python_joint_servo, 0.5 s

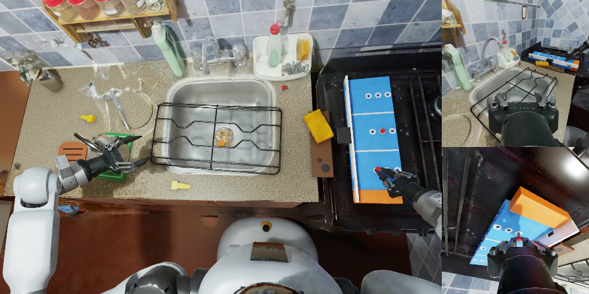R joints -51 -30 -33 132 -105 -2 1, 322 -360 433, 58 27 -77, -49 87 -7, 14. L joints 149 -27 -111 -106 -59 13 66, 363 370 605, 51 -72 -47, -82 -57 0, 76. Camera 148 7 1363, 26 16 -95, 3 -99 -16
right.servo_j([-0.892, -0.519, -0.577, 2.308, -1.833, -0.039, 0.009])
right.gripper.move(0.014)
left.servo_j([2.593, -0.474, -1.932, -1.853, -1.033, 0.226, 1.152])
left.gripper.move(0.076)

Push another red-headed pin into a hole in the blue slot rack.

right.servo_j([-0.890, -0.503, -0.716, 2.258, -1.925, -0.264, 0.021])
right.gripper.move(0.000)
left.gripper.move(0.077)
